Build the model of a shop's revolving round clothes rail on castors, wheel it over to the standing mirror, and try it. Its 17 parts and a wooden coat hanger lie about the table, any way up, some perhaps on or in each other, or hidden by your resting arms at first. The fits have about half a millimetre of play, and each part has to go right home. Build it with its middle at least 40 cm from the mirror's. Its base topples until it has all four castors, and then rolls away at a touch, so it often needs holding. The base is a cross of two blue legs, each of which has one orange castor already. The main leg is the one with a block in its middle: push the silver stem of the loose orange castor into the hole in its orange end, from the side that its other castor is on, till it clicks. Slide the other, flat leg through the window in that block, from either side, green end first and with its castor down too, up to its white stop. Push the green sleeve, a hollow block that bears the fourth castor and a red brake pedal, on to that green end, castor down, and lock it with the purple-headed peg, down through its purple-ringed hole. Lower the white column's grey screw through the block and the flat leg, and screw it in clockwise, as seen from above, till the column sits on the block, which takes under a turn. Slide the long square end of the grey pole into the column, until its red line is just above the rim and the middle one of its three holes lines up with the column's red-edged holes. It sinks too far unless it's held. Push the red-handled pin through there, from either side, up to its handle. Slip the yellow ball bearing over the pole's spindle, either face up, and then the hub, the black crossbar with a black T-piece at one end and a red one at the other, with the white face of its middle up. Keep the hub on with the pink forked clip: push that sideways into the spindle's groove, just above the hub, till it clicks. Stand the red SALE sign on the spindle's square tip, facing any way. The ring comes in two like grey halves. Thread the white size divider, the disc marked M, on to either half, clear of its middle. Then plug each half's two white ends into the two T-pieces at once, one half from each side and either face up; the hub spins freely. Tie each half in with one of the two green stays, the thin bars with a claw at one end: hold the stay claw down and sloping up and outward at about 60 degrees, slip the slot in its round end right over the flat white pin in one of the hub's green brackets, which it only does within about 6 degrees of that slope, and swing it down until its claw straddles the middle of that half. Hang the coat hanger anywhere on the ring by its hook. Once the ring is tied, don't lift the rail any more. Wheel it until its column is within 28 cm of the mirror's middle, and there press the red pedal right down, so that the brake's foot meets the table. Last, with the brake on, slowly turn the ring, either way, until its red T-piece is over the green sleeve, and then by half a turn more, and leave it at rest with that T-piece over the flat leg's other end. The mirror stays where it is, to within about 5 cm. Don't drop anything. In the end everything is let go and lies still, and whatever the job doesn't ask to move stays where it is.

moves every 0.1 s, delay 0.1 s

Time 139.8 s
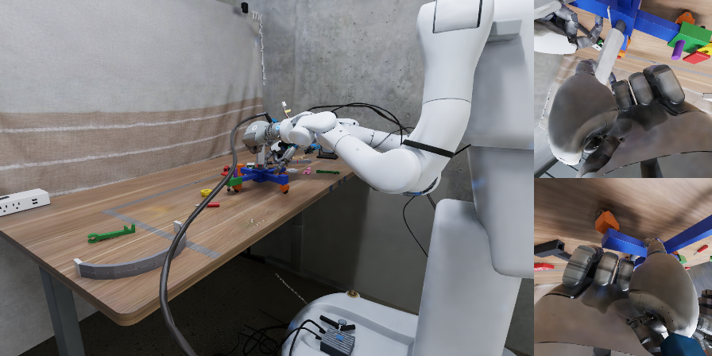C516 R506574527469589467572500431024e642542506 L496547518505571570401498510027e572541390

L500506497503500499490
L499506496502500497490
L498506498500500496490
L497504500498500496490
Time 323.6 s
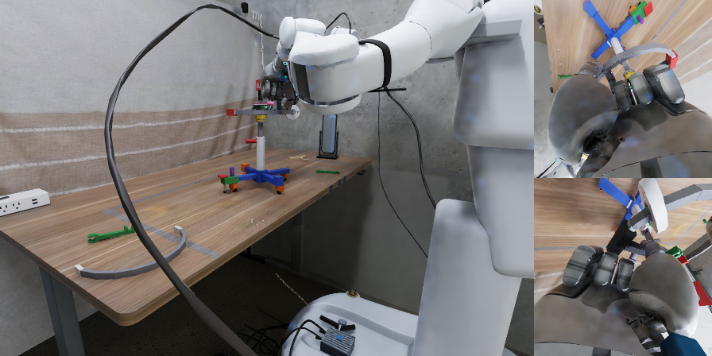C516 R509517525474589464557484419011e621468568 L515517495496600507440492579005e526496368

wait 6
L498500501500501500498
L497500501
L496499501500502500498
L496499501
R500500498 L496499501
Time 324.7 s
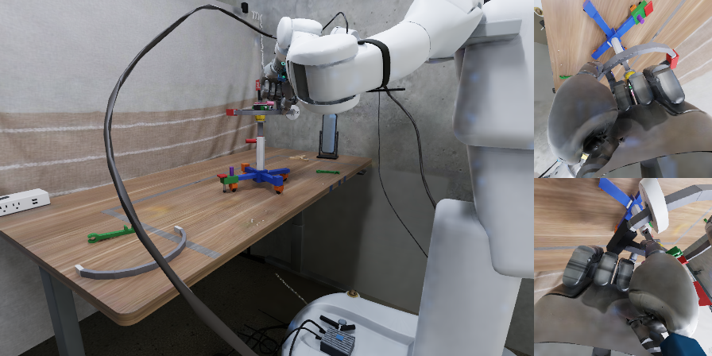C516 R509517525474590464557484419011e621468568 L514517495496600506442492581005e525496369

R500500498 L497499501
R500500497 L498499500
R500500497 L498499500
R500500497 L498499500
R500500497 L498499500
R500500497 L498499500
R500500497 L498499500
R500500497 L498497500499500499498
R500500497 L498495500497500498498
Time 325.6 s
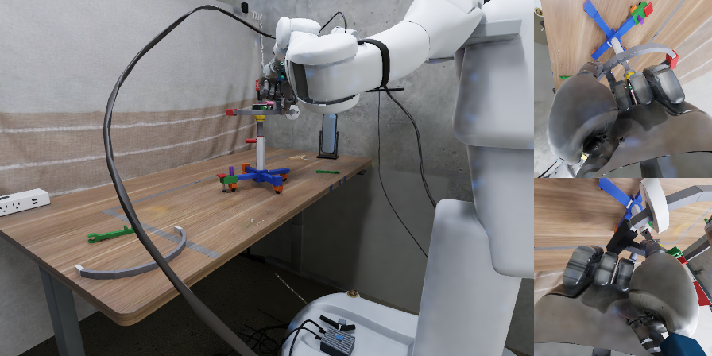C516 R509517526474590464557484419011e621468568 L514517495496600506442493581005e525496369

R500500497 L498499501501501500498
R500500498 L498504502506502503498
R501501497 L498504501505501503498
R501501496 L499499500499500500498
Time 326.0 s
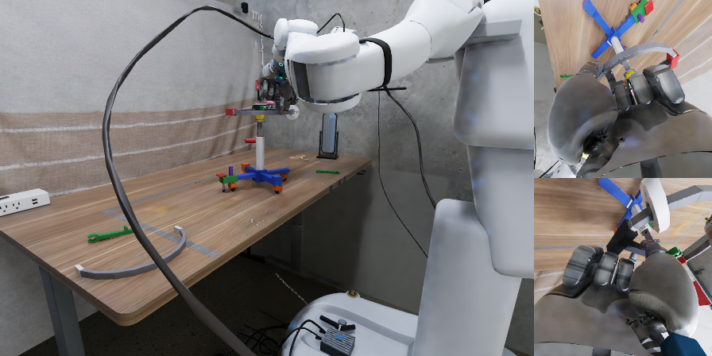C516 R509517526473590465557485419011e621468568 L513518496495600508444490582005e525496368

R501501496 L499495500496501498498
R501501496 L499496501
R501501497 L499498501
R501501497
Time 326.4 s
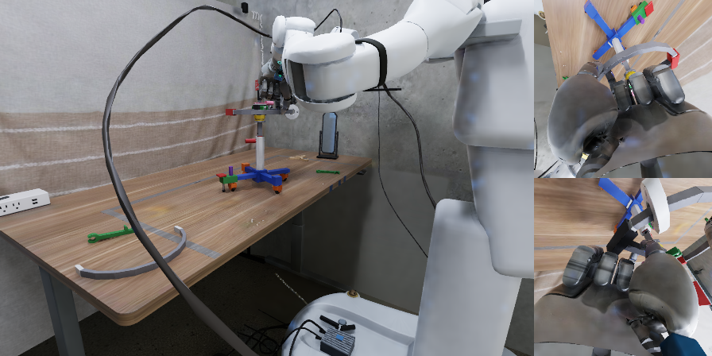C516 R509517526473590464557485419011e621468568 L513517496497600505445494583005e525496369

R501501497
R501501497
R501501497
R501501497
R501501497
R501501497 L500499499501499500498
R501501497 L502498497501498500498
R501501497 L503498495500497500498
L503498495500497500498
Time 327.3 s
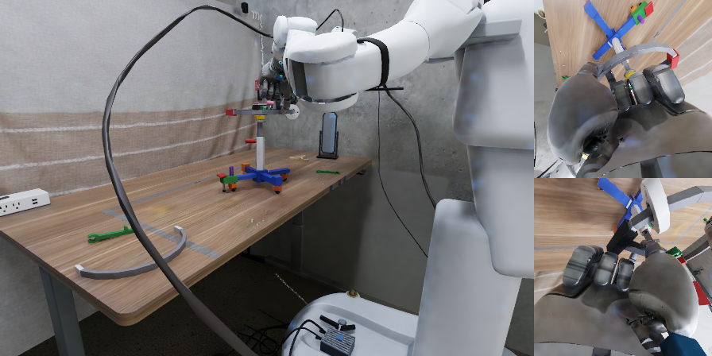C516 R509517525474589464557484419011e621468568 L514517495497600505443494582005e525495369

L502499497500498500522
L501499498500499500522
R500501502 L501500499500500500513
R500501502
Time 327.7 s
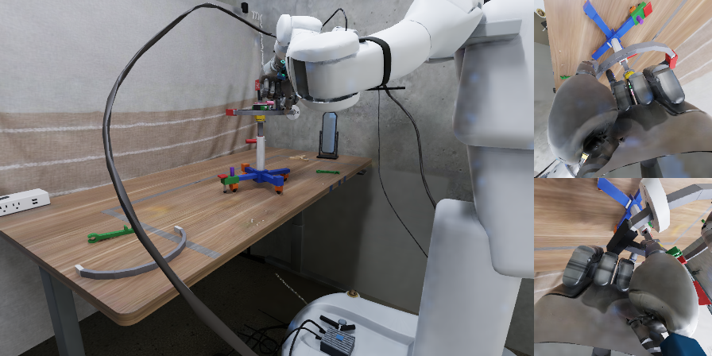C516 R509517524474589463558484420011e621468568 L514516494496600506441493581021e525495368

hold
hold
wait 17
R500499498503500501492 L500487499
R501499497506500502492 L501473499
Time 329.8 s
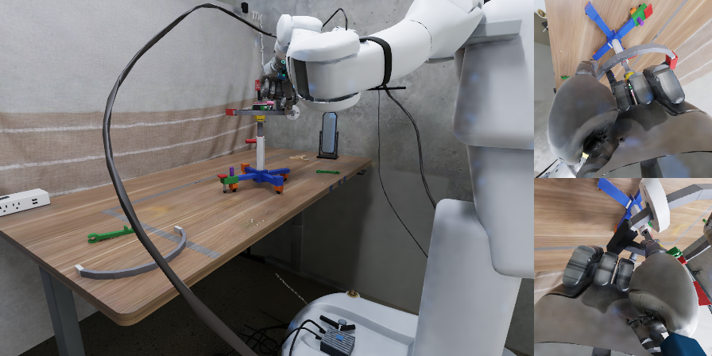C516 R509517525473590465557486419011e621467569 L515516493498600505442495581022e525494368

R499499498504494501492 L498463500
R497499502501489500492e520477506 L499463500
R498500507500486500492e528474507 L497465497
R497499510501484500492 L496466495500499502500
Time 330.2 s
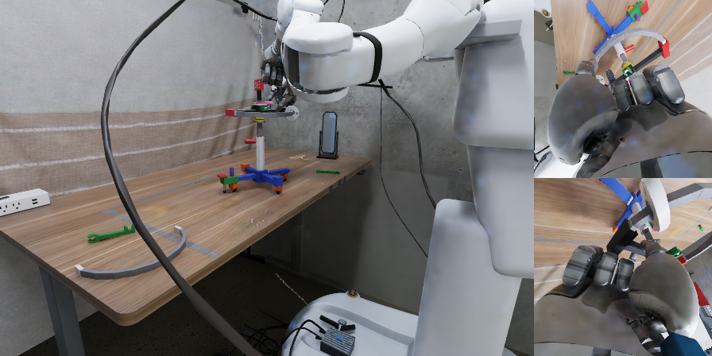C516 R508517524476590465566489426011e624465569 L515505492497600505442495581022e522491370

R496500511500483500492 L488473485499497503500e498475489
R494500512500482500492 L484480477498497503500e505472478
R492500513500481500492 L474493463496495504500
R490500513500480500492 L470502455495494505500
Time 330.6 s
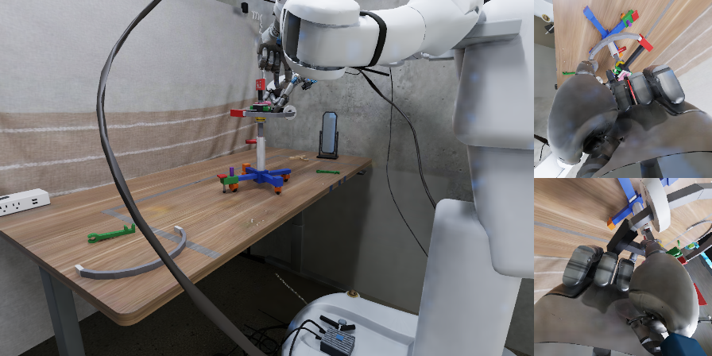C516 R506517527486591460584490446011e631461570 L511496485495600502440495580022e523483365

R489499512500479500492 L467514449494493505500
R487499511500479500492 L467520448494493505500e535497465
R486499509500480500492 L467527446493493504500e528529480
R485499508500481501492 L470530447494493502500
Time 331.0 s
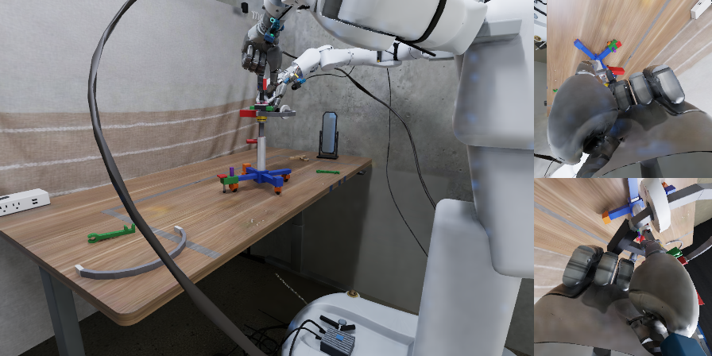C516 R502517530500591458596489475011e627462570 L498501466486599493434496575022e535477350

R486499506500483501492 L471532448495493502500
R487499505500484501492 L472534450495493502500
R488499504500485500492 L473536451495493502500
R488499503500487500492 L473537452495494502500
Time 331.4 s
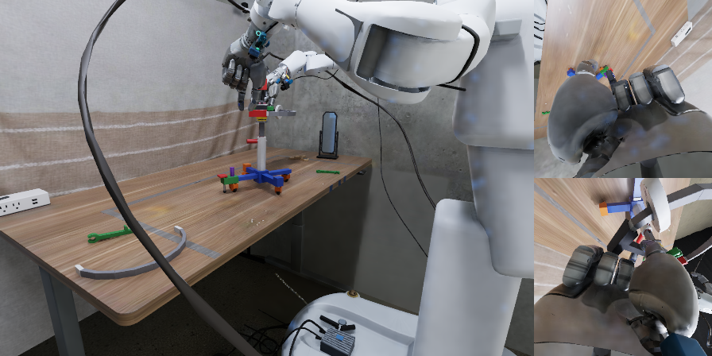C516 R498517532511590459599489501011e613464566 L486513446482597484428498569022e545492346

R491499502500494501492 L474539453495494502500e525512488
R495499501 L474541454495494502500e524508488
R499499501501500501514 L476544454494494502500
R499499501501500501506 L477545455495494502500
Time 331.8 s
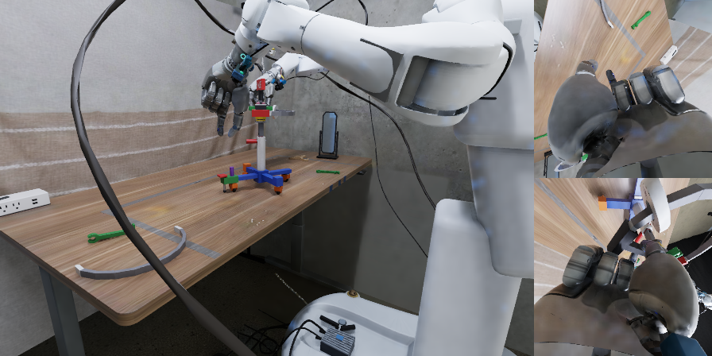C516 R496517532514590459599489509011e605466562 L475528427478594475423499564022e554499342

R500498501500500500516 L478545457495495502500
R500497501500500500514 L478546457495495502500
R498488505500500501507 L478548458496494502500
R496478509 L480551460496494501500
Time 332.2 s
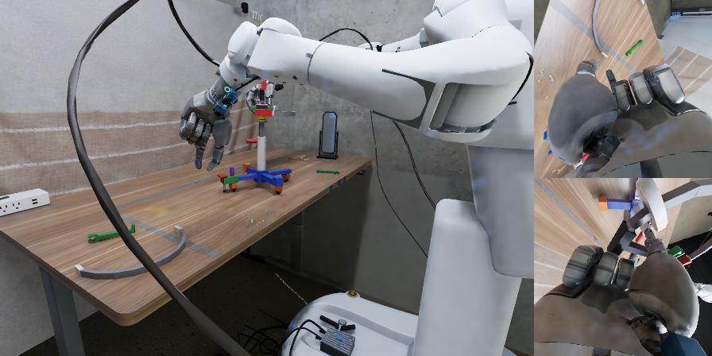C516 R496517533514590459599488509026e605465562 L464545410475591467419499558022e561503340

R496470512 L483552462496495501500
R497469512502500502500 L484551465496496501500
R505470514504500502500 L486550468496496500500
R512470516506500502500e516488508 L487548471496496500500
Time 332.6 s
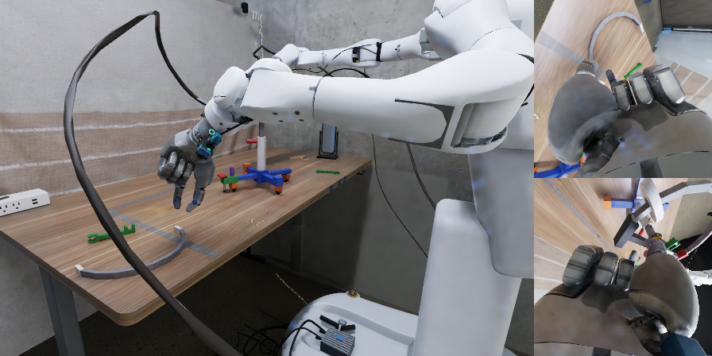C516 R496509537514591461599488508026e605462562 L455564396474588460415499553022e564506341

R524469520510501502500e533485515 L492529484
R531468518512502504500 L499511495
R539469511517502505500
R543471505521502505500
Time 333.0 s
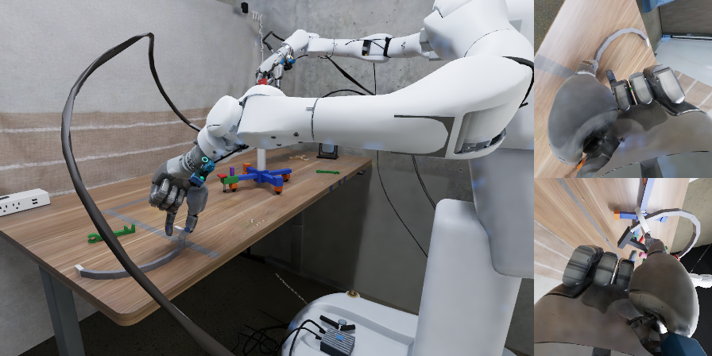C516 R506500544512596475599489504026e618456567 L453574390475587457414500551022e564507342

R542477489524502505500
R539484479526503505500
R532495463526501504500
R525502456525501504500
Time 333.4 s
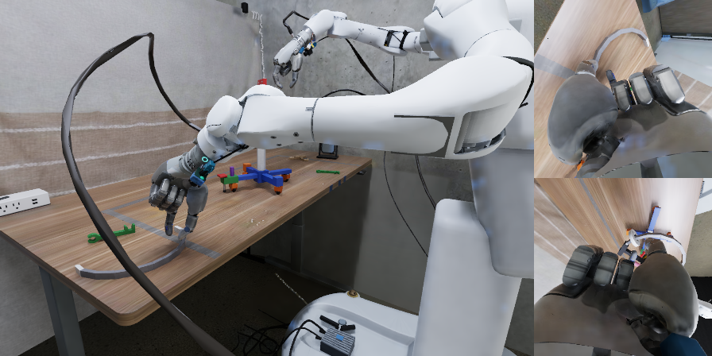C516 R521494542506599509600494494026e636450570 L453574390475587457414500551022e564507342

R517509452520500503500
R510512453516499503500
R505513460512499502500
R503514464509499500500
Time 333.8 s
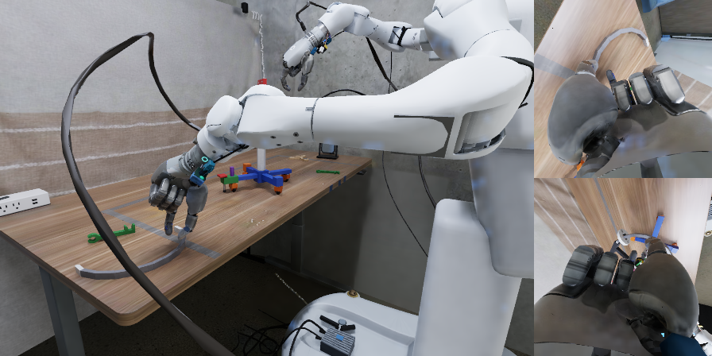C516 R527497526503594535599501490026e631446569 L453574390475587457414500551022e564507342

R500512470507499500500
R499511473506499501500
R497511476506499501500
R497512475505499500500
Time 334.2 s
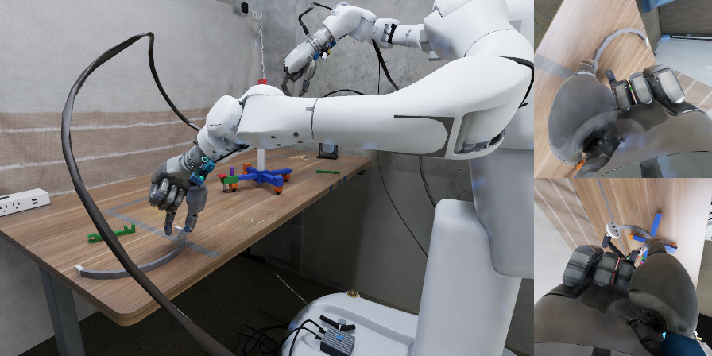C516 R526502516502590544599503489026e618443565 L453574390475587457414500551022e564507342

R496512476505499500500e467479479
R495511477505499500500e468476475
R496503488504499501500
R498499496
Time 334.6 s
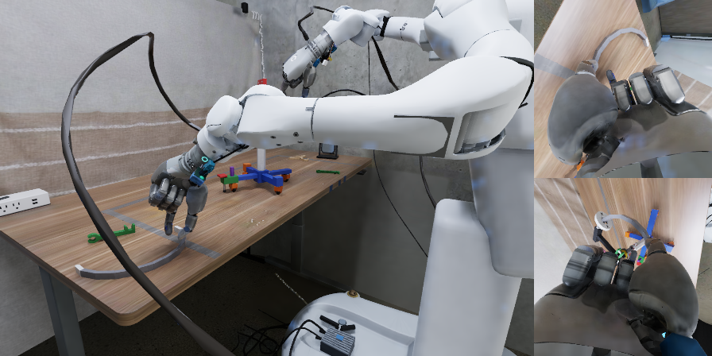C516 R525507507503587549599503489026e606438558 L453574390475587457414500551022e564507342

R499498500
R499498499
R498497499
R498497499
R499497499
R499497499
R498497499
R498497499
R499498499
R499498499
R499497499
R498497499
R498497499
R499497499
R499497499
R499497499
R499497499
R499497499
R499498499
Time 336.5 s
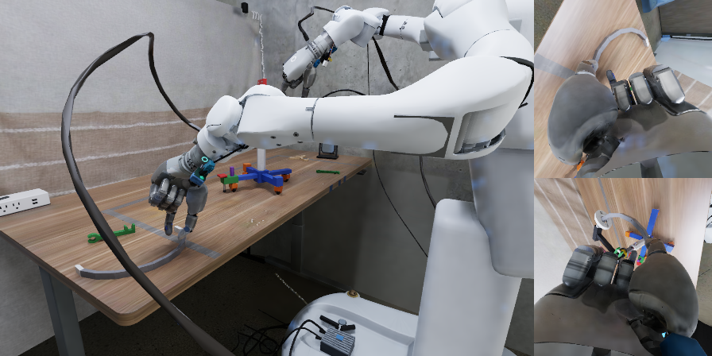C516 R525507507503587549599503489026e605437557 L453574390475587457414500551022e564507342

hold
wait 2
R500510506 L497508495
R502518510500499501500 L495514490
R505519510 L497512491
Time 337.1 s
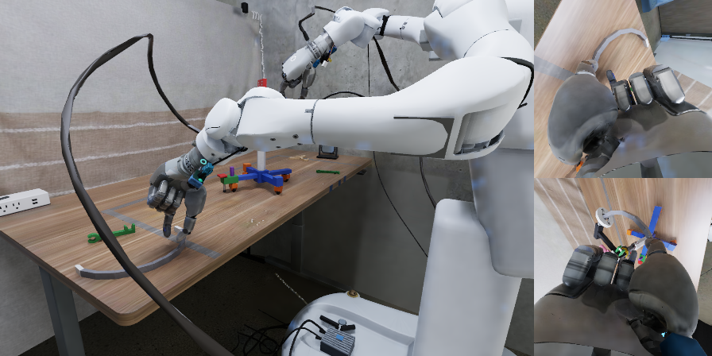C516 R524508507500587550599506491026e605437558 L452575389475587457414500551022e563508342

R505518509 L497510494
R502516508500500500500e504502503 L497509495
R504517508e504502503 L498510494
R503510507 L499506497
